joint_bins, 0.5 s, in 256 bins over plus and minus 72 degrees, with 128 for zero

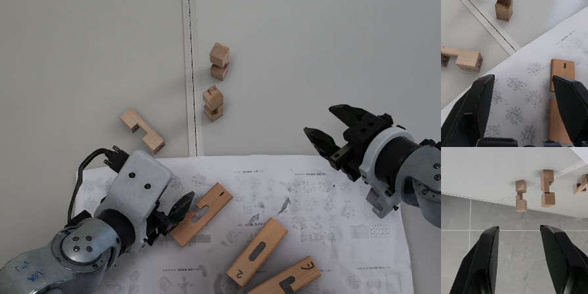R joints -85 -77 88 -8 -95 -9 -6, 348 -105 123, 55 56 -62, -71 71 1, 33. L joints -19 32 -13 -38 -45 67 14, 276 66 47, 66 -41 -62, -52 -85 1, 51. Camera 117 -12 708, 31 3 -95, 10 -99 0

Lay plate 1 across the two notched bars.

128 126 126 130 149 122 127 107 137 117 121 118 133 133 140 155
